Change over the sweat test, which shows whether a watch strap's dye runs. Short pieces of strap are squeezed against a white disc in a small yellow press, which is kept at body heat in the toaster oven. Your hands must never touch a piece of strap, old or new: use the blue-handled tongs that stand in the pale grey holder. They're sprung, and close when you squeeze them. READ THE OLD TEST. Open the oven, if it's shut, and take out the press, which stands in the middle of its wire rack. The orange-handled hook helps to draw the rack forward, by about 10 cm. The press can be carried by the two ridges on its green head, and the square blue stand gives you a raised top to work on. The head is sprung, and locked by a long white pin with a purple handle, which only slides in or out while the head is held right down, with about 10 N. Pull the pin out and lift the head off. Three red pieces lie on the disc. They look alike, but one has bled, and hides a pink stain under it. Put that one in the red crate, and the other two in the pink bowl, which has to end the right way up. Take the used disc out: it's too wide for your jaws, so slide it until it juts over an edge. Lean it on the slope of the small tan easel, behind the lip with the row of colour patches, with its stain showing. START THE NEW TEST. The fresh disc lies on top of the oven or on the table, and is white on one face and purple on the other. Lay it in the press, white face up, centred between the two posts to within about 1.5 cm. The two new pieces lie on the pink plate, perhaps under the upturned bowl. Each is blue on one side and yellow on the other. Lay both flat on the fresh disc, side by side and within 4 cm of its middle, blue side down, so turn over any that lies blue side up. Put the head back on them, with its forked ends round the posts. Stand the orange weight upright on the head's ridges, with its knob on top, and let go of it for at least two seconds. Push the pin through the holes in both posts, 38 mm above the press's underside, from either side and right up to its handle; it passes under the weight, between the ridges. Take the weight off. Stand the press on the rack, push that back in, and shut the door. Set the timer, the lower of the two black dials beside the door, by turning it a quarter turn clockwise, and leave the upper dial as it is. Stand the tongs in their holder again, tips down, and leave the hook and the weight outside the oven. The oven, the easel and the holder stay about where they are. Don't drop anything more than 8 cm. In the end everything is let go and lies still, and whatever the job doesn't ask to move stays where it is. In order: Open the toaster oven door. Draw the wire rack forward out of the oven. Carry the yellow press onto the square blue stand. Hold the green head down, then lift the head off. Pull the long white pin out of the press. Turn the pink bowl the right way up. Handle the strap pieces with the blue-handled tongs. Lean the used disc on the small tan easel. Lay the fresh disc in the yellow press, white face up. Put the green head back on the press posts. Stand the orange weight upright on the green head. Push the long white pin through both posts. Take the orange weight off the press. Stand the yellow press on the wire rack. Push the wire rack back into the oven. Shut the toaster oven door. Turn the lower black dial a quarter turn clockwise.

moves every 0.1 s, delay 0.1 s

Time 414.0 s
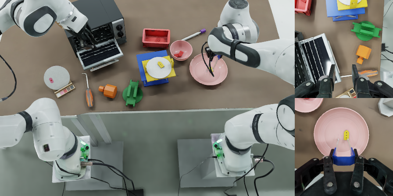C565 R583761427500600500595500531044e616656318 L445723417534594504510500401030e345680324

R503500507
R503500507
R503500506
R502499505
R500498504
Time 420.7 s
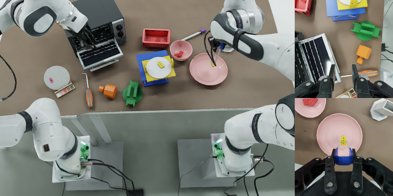C565 R584749432500600500595500532037e615656319 L445723417534594504510500401030e345680324

R500502501
R500502501
hold
hold
hold
R500501502
R500501502
R500500502
R500500502
R500499502
R500499502
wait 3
R487481498500498500490
R474463496500496500490
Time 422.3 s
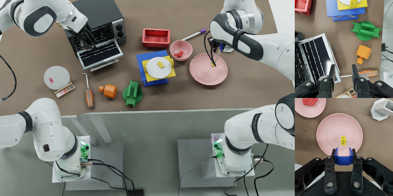C565 R584749432500600500595500532038e615656319 L445723417534594504510500401030e345680324

R457450492500494500490
R446445488499493499490
R446453485499494499490
R450464485499495499490
R455473486499496499490
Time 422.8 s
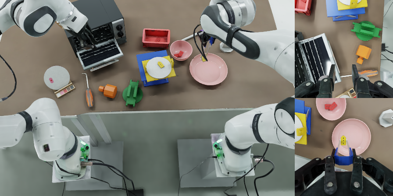C565 R565734429499600501591500541038e613656319 L445723417534594504510500401030e345680324

R470483490
R469486491498499499490
R465487491497499499490
R458486490497498498490
R467488492497499498490
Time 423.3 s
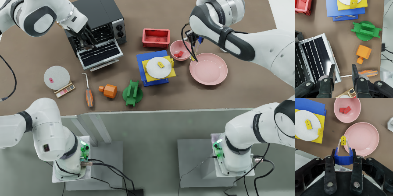C565 R553729426498600502589501545038e612655320 L445723417534594504510500401030e345680324

R465489492498498498490
R463490491498498498490
R458489490498498498490
R467491491498499498490
R465492491497499499490
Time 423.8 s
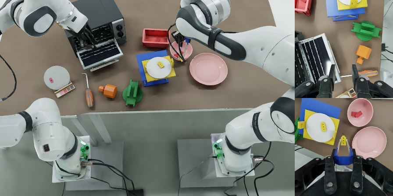C565 R538726423499600502587500550038e609655324 L445723417534594504510500401030e345680324

R463493491497498499490
R457493490498498499490
R467493491498499498490
R465495491498499498490
R463496491498498498490
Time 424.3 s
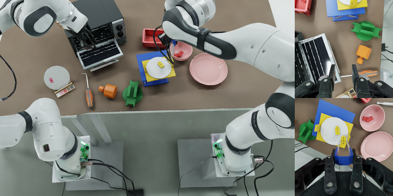C565 R524726420498600502584501554038e605654329 L445723417534594504510500401030e345680324

R457496490498498498490
R466496492498499498490
R470505493498499498490
R475512495
R482511497499500497490
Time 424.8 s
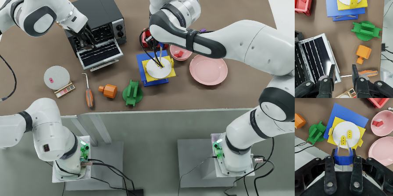C565 R512727417498600500582502558038e601654335 L445723417534594504510500401030e345680324

R488515499
R494516501
R498516502
R500516501502502498490
R502515500503502498490
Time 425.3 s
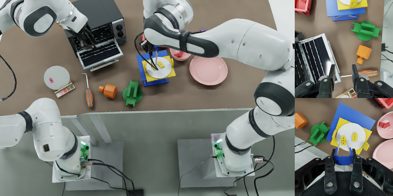C565 R508733416499600497581502558038e598654338 L445723417534594504510500401030e345680324

R503513499503502498490
R503512498503501498490
R504509498503501498490
R503508498503501498490
R503508499503501498490
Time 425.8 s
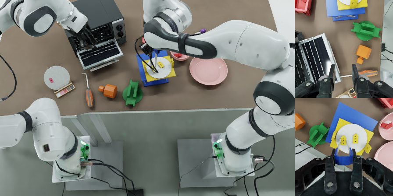C565 R508738416499600498581503558038e598654339 L445723417534594504510500401030e345680324

R503509499503501498490
R504507499502501498490
R504504499502501498490
R503502499502501498490
R503501499502501498490
